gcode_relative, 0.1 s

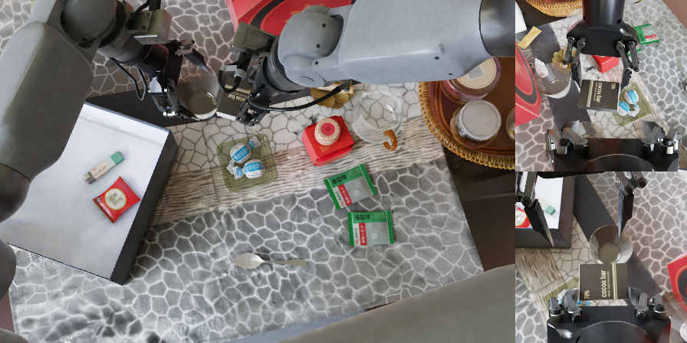R 508 -89 153, 19 28 -94, 82 -57 -1, 70. L 530 -21 190, -23 -43 -87, -89 46 0, 87. Camera 124 11 1200, 24 -8 -97, -31 -95 0

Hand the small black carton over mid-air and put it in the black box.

T1 G91 G1 X-0.9 Y1.4 Z0.6 A-0.2 B0.1 C1.2 S54.5
T2 G91 G1 X0.4 Y-2.5 Z0.8 A0.2 B-0.3 C-0.3 S87.6
